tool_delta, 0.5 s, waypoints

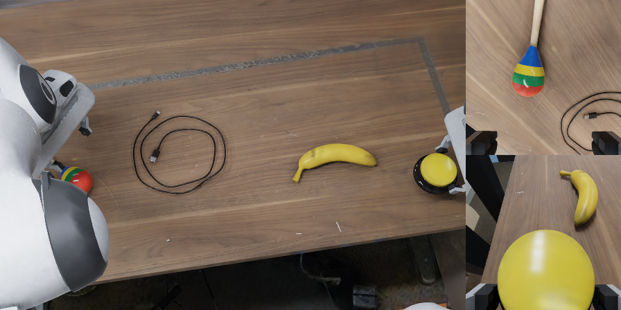R 442 1049 453, -50 86 -8, -13 1 99, 74. L -316 985 470, 30 94 -17, 49 0 87, 75. Camera 1136, 0 91 42, 100 0 0

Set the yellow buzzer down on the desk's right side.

R457494519501503497494 L539486509505500512503
